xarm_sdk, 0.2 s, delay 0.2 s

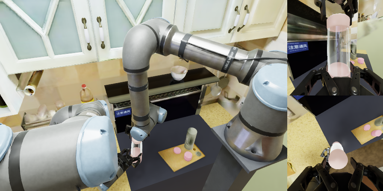R 460 -73 329, -1 6 -100, -43 -90 -5, 87. L 464 -68 197, 55 -84 -5, -84 -54 -3, 74. Camera -214 114 1203, 75 -26 -61, -32 -95 0
right.set_servo_cartesian([460.0, -73.5, 329.2, -177.0, 1.9, -25.1])
right.set_gripper_position(843)
left.set_servo_cartesian([464.4, -68.0, 197.4, -147.8, -86.4, -89.1])
left.set_gripper_position(721)

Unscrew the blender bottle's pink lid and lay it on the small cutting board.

right.set_servo_cartesian([461.0, -72.4, 324.0, -176.6, 2.1, -25.1])
right.set_gripper_position(446)
left.set_servo_cartesian([464.4, -67.8, 197.1, -147.5, -86.3, -89.3])
left.set_gripper_position(331)
